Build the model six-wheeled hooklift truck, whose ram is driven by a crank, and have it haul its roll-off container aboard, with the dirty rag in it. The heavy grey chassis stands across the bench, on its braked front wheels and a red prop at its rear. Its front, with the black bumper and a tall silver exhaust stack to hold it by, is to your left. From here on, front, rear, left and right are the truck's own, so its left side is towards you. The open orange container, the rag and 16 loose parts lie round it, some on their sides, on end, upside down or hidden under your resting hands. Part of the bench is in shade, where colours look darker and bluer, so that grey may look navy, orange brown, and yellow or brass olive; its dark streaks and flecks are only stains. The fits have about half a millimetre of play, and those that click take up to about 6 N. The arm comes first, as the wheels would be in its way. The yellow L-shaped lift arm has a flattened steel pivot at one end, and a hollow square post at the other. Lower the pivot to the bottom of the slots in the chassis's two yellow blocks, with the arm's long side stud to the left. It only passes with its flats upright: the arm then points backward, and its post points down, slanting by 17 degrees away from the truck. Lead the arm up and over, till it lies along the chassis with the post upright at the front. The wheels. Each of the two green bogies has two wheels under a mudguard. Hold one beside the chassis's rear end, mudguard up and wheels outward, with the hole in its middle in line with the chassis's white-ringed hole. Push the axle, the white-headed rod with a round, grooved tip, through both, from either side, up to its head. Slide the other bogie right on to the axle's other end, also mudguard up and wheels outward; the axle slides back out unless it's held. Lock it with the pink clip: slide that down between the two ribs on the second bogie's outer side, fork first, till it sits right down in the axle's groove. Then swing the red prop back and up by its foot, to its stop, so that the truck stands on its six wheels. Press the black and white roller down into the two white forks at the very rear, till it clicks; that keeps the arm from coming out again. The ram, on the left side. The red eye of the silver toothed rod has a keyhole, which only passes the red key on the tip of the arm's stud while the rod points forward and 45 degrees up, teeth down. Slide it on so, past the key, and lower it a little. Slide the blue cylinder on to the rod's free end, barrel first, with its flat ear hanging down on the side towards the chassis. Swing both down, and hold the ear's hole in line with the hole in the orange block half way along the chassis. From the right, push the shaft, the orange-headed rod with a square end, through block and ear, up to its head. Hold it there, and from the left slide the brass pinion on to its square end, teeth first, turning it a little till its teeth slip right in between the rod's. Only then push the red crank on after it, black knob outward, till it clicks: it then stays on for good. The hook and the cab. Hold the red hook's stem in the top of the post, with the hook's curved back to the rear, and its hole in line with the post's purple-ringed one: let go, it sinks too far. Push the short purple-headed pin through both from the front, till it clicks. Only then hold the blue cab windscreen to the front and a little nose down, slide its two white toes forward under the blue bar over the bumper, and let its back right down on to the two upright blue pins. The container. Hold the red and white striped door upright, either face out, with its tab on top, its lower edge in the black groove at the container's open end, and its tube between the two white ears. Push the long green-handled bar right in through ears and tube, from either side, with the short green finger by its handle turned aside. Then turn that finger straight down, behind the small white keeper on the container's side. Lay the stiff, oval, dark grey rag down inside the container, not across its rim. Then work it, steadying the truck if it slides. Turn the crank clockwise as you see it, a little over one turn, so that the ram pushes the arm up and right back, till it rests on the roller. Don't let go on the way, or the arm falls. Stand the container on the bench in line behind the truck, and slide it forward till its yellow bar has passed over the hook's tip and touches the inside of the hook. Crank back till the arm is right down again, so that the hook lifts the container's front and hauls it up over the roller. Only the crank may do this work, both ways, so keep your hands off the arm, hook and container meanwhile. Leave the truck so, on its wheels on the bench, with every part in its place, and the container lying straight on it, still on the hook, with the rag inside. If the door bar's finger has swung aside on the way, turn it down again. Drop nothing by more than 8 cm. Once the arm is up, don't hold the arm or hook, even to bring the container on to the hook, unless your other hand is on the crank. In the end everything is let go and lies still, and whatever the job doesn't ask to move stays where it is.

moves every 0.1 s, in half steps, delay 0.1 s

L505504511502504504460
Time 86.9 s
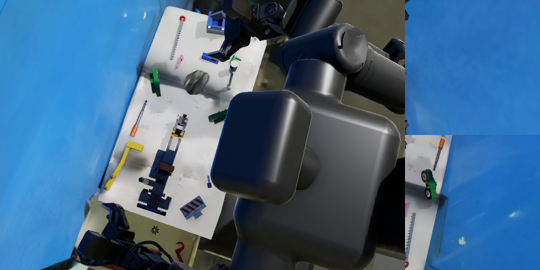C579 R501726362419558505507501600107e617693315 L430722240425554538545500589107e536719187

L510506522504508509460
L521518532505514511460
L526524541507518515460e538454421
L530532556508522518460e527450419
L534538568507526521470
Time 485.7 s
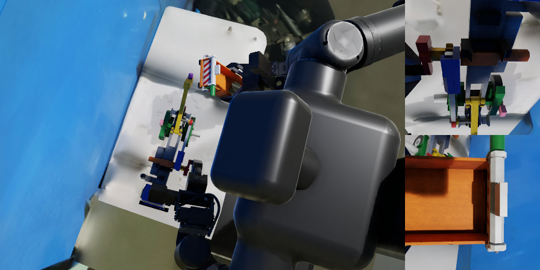C579 R512752339410543503511516598082e623669344 L496774282503571570521431569014e532714173

R497490550448540511490e508512465
R496494553446538503490e506500484
R495498560446538496490
R493506561449534486490
R494514564452532478490
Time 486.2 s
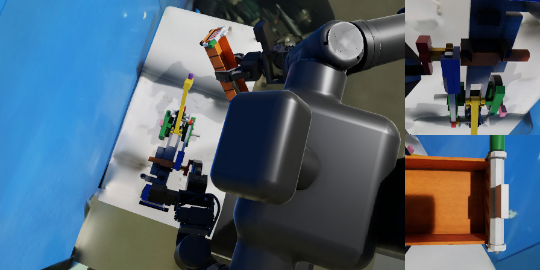C579 R512754356417553515550561562082e622670344 L496774282503571570521431569014e532714173

R493518565456530472490
R492526568461528463490
R485532568469530457490
R478536572475530454490
R473542565481532454490
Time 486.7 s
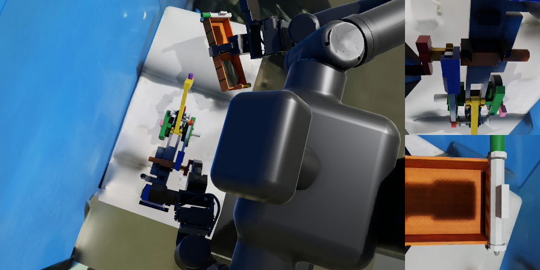C579 R513765371447584512584550523082e614673356 L496774282503571570521431569014e532714173

R468542565488534455490e423574549
R466540546491532462490e423576533
R464536541494530468490
R463534526496530471490
R465534520499532474490
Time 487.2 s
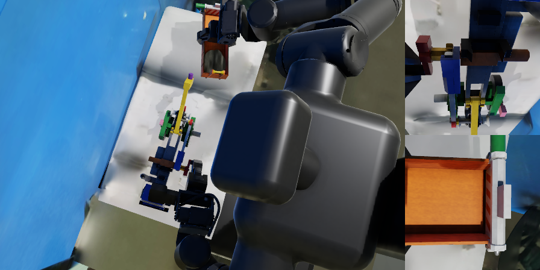C579 R509776384487598515599514491082e596689366 L496774282503571570521431569014e532714173

R469530510500528480490
R472526506501522484490
R478518506501516488490
R482512504501510493490
R491504504500506496490e479500512
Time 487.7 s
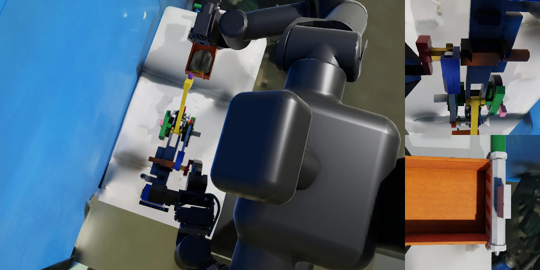C579 R504783385505598517596500473082e582700365 L496774282503571570521431569014e532714173

R496502500e491492513
R497498503
hold
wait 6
R497502499501498502490
R494504496499496503490
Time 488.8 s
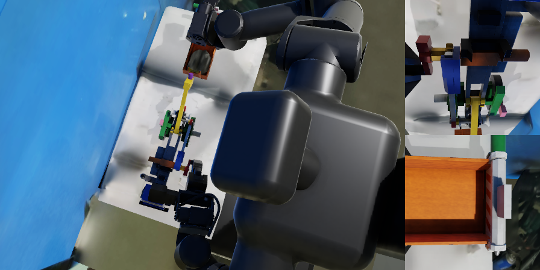C579 R503783385505599516596500472082e580700366 L496774282503571570521431569014e532714173

R496502495
R498504496
R498506496e493490514
R500508496e492488517
R500504496
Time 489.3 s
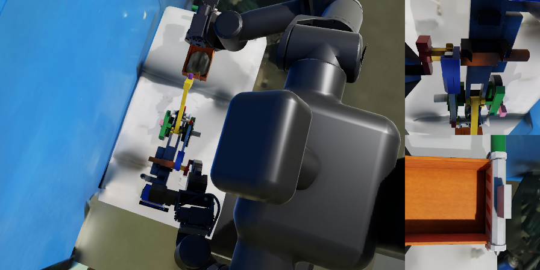C579 R503784384505599516596500473082e579700367 L496774282503571570521431569014e532714173

R498502490
R497502493
R496502491
R498502490e493492510
R498502492e493488514
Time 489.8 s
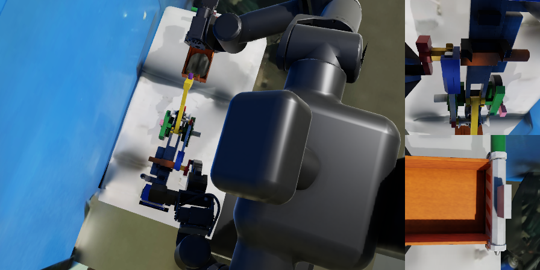C579 R502785382505599515596500472082e578699368 L496774282503571570521431569014e532714173

R497498493
R496500491
R496500491
R497500488
R497500488
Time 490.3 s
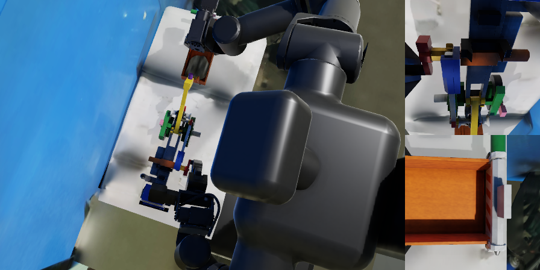C579 R502785381505599516596500473082e577698370 L496774282503571570521431569014e532714173

R497500488e492492510
R496500491e491490513
R494500492
R495500489
R497500493
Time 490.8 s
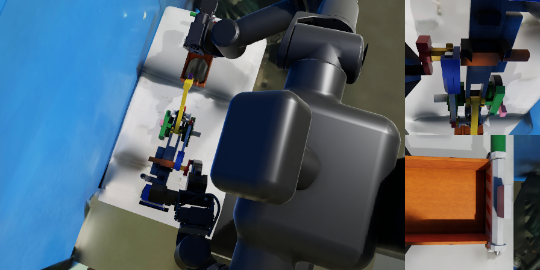C579 R501785379505599516596500473082e576698370 L496774282503571570521431569014e532714173

R498500496
hold
hold
hold
R499500498500500500514
R501500497500500500514
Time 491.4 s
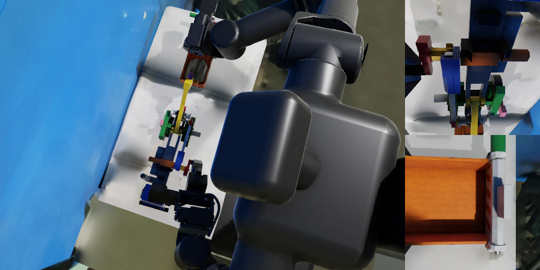C579 R501785378505599516596500473083e575698370 L496774282503571570521431569014e532714173

R499500498500500500512
hold
hold
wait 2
R501494502
R501488506
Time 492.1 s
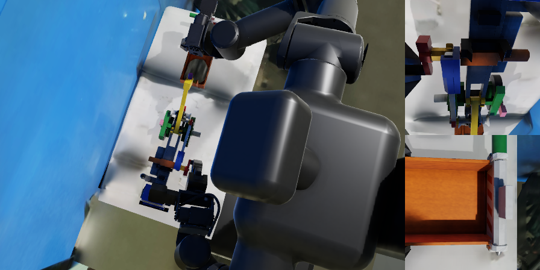C579 R501785378505599516596500473095e576697371 L496774282503571570521431569014e532714173

R500466504
R501452502
R500440500
R502432499e503452536
R491452491494488505460e500448538
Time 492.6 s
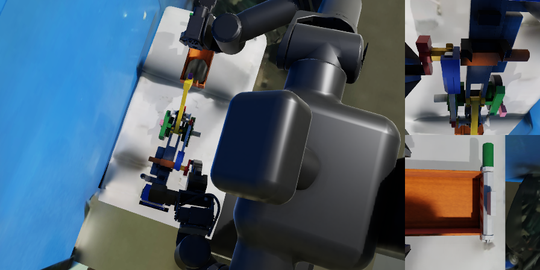C579 R501772379505599515596500472095e577692375 L496774282503571570521431569014e532714173

R481472482488476508460
R474478472480468509460
R466474465475460514462
R463474467477454522474
R462480465478448528487
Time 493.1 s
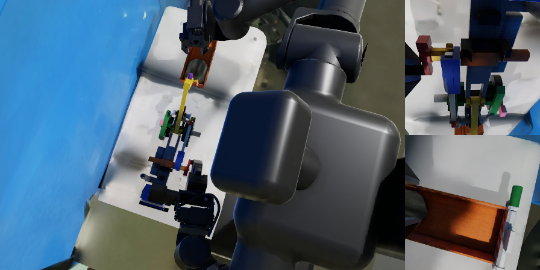C579 R491765368487599493598514510029e577680382 L496774282503571570521431569014e532714173

R469486466484448532500
R471488470489450534500
R476492471495448531500
R474490472498446534500
R471488471502446534500
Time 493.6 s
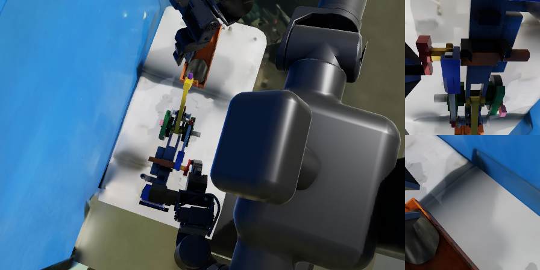C579 R483762359466590474576543549028e576674385 L496774282503571570521431569014e532714173

R471488471504446533500
R472484467507446534500
R472484469511448534500
R474482463513448534500
R474482457513446534500
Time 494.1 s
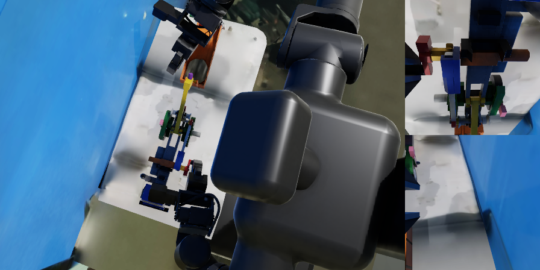C579 R476759351455581462526552581028e573676385 L496774282503571570521431569013e532714173

R475480454514446535500e490520493
R475478454516448535500e493518494
R477476451518448534500
R479478450518446534500
R481476445519446531500
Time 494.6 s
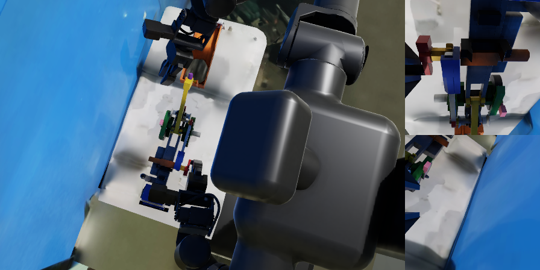C579 R470754340453573451467536587028e570680384 L496774282503571570521431569013e532714173

R482476442521446530500
R481472434521446530500
R482474431521446528500
R482472427522444525500
R482470422524444524500
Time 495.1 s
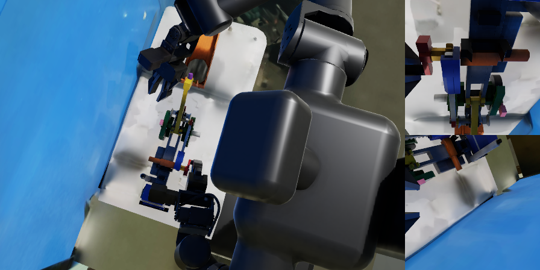C579 R465748323462574445419501558028e560684383 L496774282503571570521431569013e532714173

R480470414523442520500
R482472409524440518500
R482472403525440515500e411534475
R483474396523440511500e396530466
R481482392525440502500
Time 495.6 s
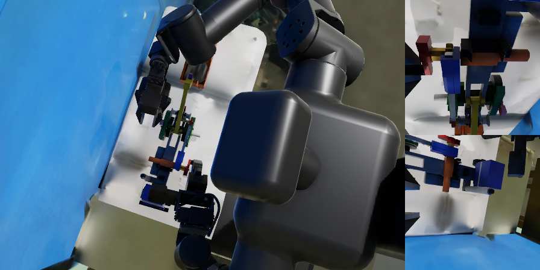C579 R461742301479581446402482510028e541689377 L496774282503571570521431569013e532714173

R480492399530442493500
R479502406528448489500
R482512414525452486500
R487526433519460489500
R490534450516470491500
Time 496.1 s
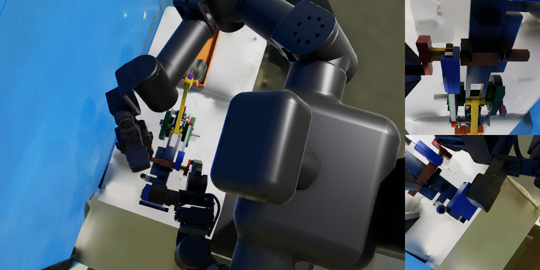C579 R458744278510592463408494461028e512690362 L496774282503571570521431569013e532714173

R495530469512480492500
R495520476507486497500
R497512493505494497500e492506482
R500504500
hold
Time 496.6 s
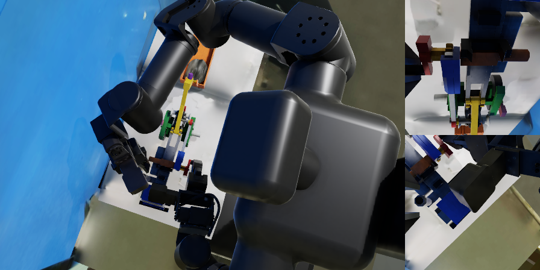C579 R457748273517594471413501451028e503690353 L496774282503571570521431569013e532714173

hold
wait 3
R506516493497500499500
R509530487
R509532487
R508528490
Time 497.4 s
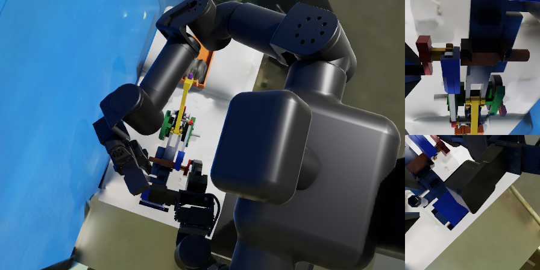C579 R458753271518594470413501452028e504692352 L496774282503571570521431569013e532714173

R506522493
R505516496
R501510497
R501508497
R501504497500502500472
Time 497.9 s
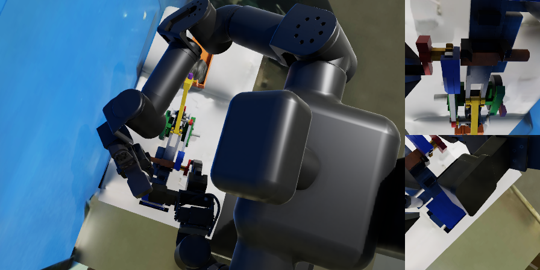C579 R459756270518594469412501452021e505693351 L496774282503571570521431569013e532714173

R501502497500502500473
R502500499500500500485
R502500499500500500486
R502500499500500500486
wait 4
L500496500
L500490500
L499486498
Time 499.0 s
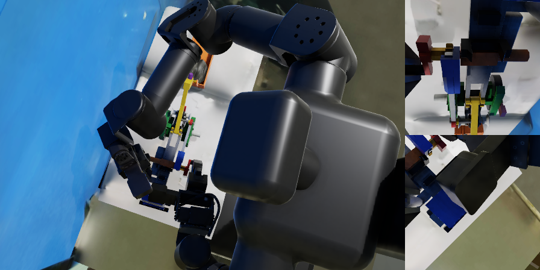C579 R459756270517594469412500452015e505693351 L496773282503571570521431569013e532714173

L498486496
L499488494
L498488492
L497486488
L496486486
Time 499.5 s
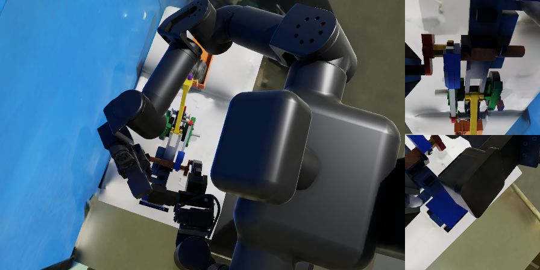C579 R459756270517594469412500452015e505693351 L496770281503571571521431569013e532713171

L495488485
L494490483
L493494479
L492496477
L492500477
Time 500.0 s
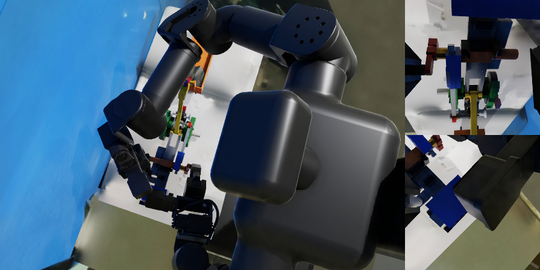C579 R459756270517594469412500452015e505693351 L495768277503571571521430569013e532711168

L493502479
L493506479
L493510479
L493514479
L493518479
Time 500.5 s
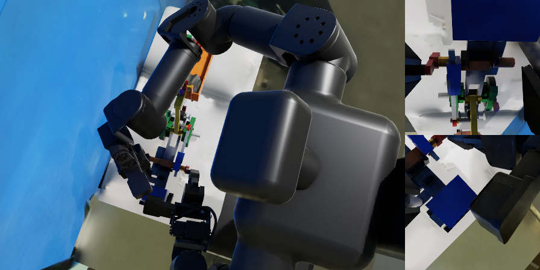C579 R459756270517594469412500452015e505693351 L494768273503570572521429568013e531709165

L493522481
L493526481
L493532481494498501490
L493540479492498502490
L493546479490498502490
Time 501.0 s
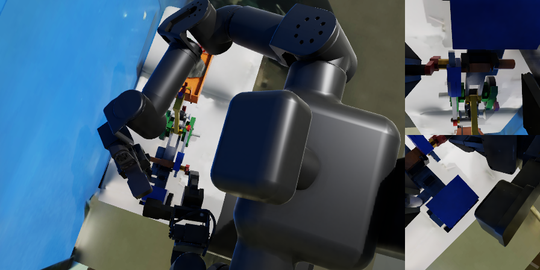C579 R459756270517594469412500452015e505693351 L494769273504567574521427565014e531708164

L500500500500500500490
L500500500
L499506498
L498506496
L498502496492498502490
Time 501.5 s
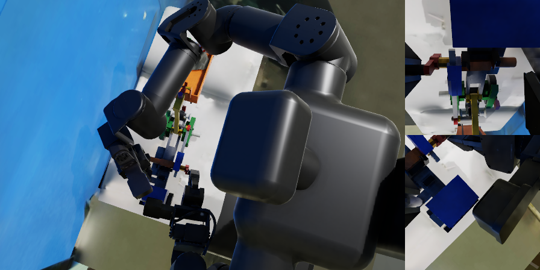C579 R459756270517594469412500452015e505693351 L494769274504566575521426564014e531709165

L497500497486498504490
L498500501490498502490
hold
L497502497
L496504491
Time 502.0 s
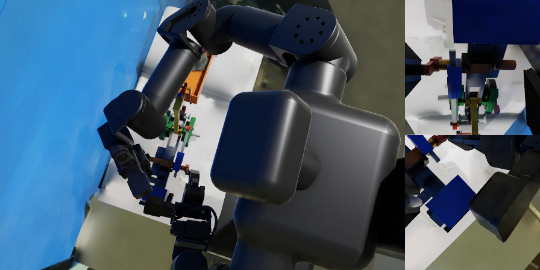C579 R459756270517594469412500452015e505693351 L494769274503571570521431569014e531709165

L494508487
L492514482
L492514484
L492520482
L492522484
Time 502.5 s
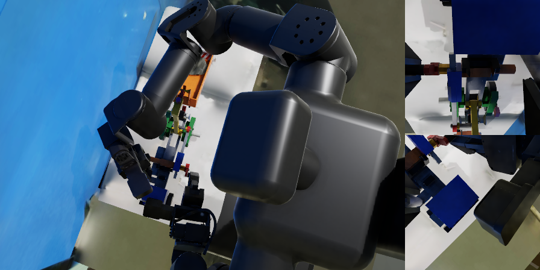C579 R459756270517594469412500452015e505693351 L494770272503570571521430568014e531708164

L493526485
L494528487
L497524495
L497522499
L498522501
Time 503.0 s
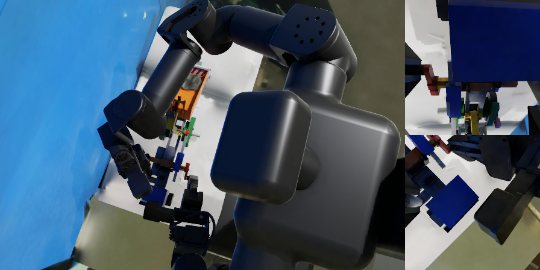C579 R459756270517594469412500452015e505693351 L493776270503571570521431569014e531709165

L500522504
L501520506
L503518507
L505516511
L504514514
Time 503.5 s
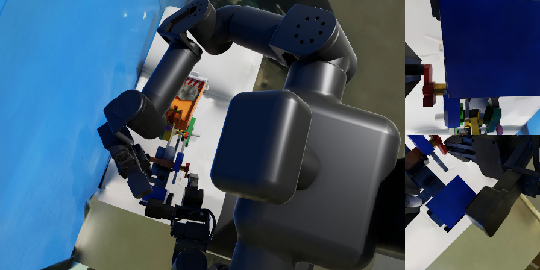C579 R459756270517594469412500452015e505693351 L493779273502571570521431569014e531710167

L507510515
L508508516
L508504516
L508502518
L508498518
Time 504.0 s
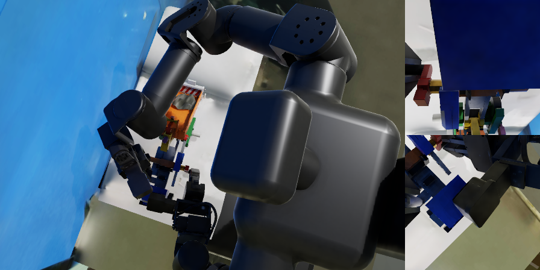C579 R459756270517594469412500452015e505693351 L494781277502571570521431570014e531713170

L508494518
L508490516
L508486518
L508480518
L509476516
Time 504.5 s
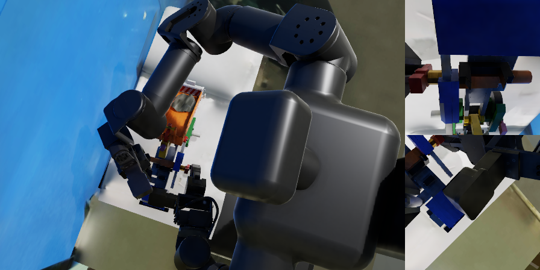C579 R459756270517594469412500452015e505693351 L495779280502573569521432571014e532714173

L506476513
L503478507
L501480502
L499482498
L498486496
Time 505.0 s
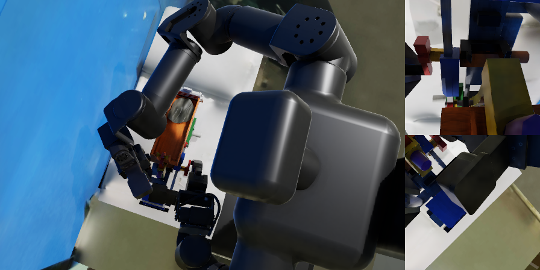C579 R459756270517594469412500452015e505693351 L496774282502571570521431569014e532714173

L497488495
L498490492
L498490490
L498492490
L498494490
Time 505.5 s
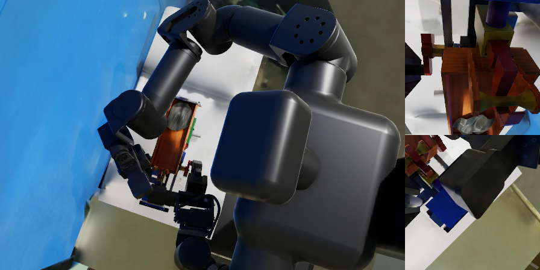C579 R459756270517594469412500452015e505693351 L496771281502571570521431569014e533713172

L497498493
L497500495
L498502496
L498502496
L498502496
L498502496
L498502496
L498502496
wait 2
R500500500500500500514 L499502498500500500514
R500500500500500500505 L499502498500500500509
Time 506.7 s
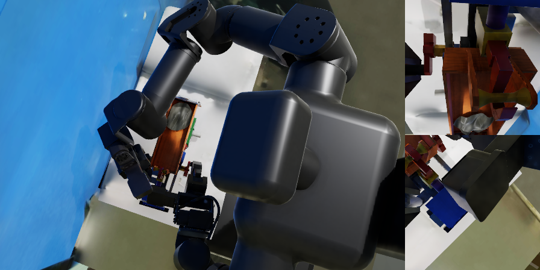C579 R459756270518594469412501452019e505693351 L496770280502571570521431569018e532713171

L499500498500500500506
hold
L503498503
L503498503
L502498504
R498494501 L502496499
R497488503 L503494492
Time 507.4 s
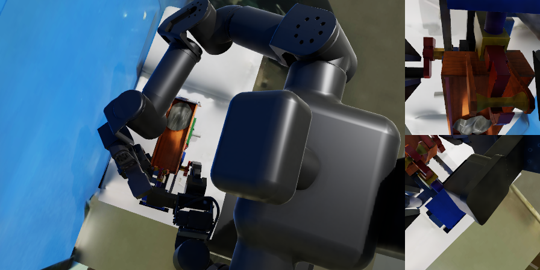C579 R459756270518594469412501452020e505693351 L495770279502572570521431570021e532712170

R495474504 L502480481
R494464507 L501468473
R494454507 L498464472502500504500
R493450510 L495466474503500507500
R497454521499494507505 L480454472505500511500
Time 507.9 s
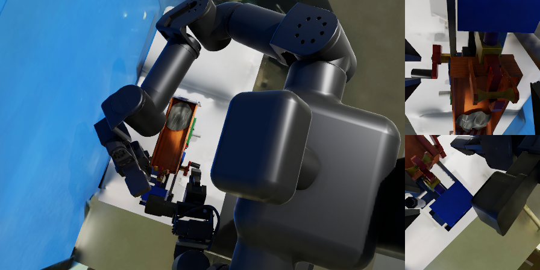C579 R458748271518594469412501452020e505690355 L494764272500571570523432569021e532707163

R500460533497488512505 L467446467506500513500
R508470565496482515500 L457442469507500515500
R513476586496476520500 L452446472507500515500
R519486608496474524500 L457454478506500513500
R522490615495472527500 L464462484505500511500
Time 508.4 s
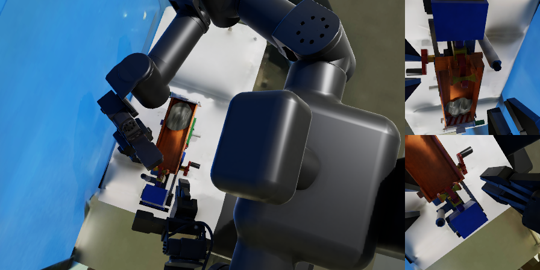C579 R462741288509594468424485436024e515684369 L483752264491568573532433567021e529699155

R524498623494472525500 L476472491505500506500
R525504621494472525500e591472559 L484480494
R524514623496472524500e587476546 L493488499
R527518620496472524500 L498494501
R524522614495476522500 L502496504
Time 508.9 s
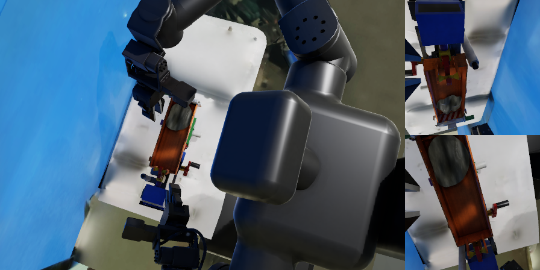C579 R468742319495593462452465420024e535676384 L479748262489567574534433566021e527697152

R522524605496478520500 L503496505
R518528582499482516500 L504496505
R513530562498486514500 L504496505
R507528534498490510500 L504496505
R501526517498494505500 L504496505
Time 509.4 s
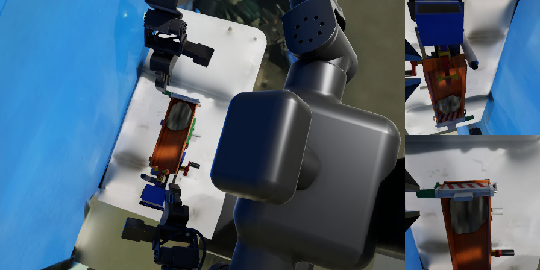C579 R472750337488590458472457414024e544672388 L479748262489567573534433566021e527697152

R501514502 L504496505
L502498504
hold
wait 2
R496502495510500498500
R496506491518502496500
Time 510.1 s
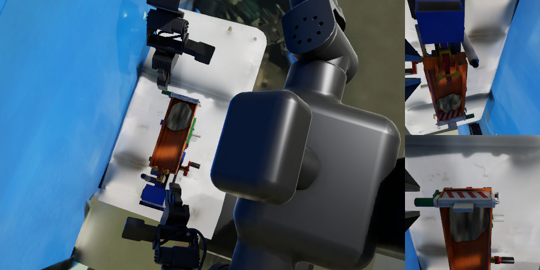C579 R472752338489591461473459413024e543673387 L480747262490566574534432565021e527697152

R496514482508500498500
R497524484
R498526490
R500522491
R499516494
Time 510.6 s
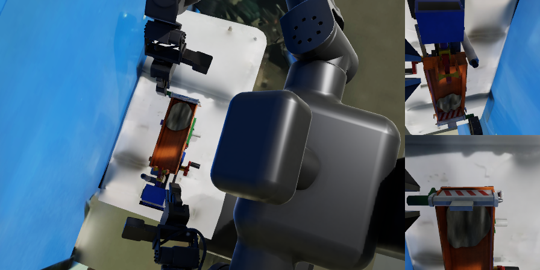C579 R471756334489593464473462412024e541675386 L480747262490566574534432565021e527697152

R500512496
R499506498500500500476
R500504500500500500476
R500502500500500500487
R500502500502500499488
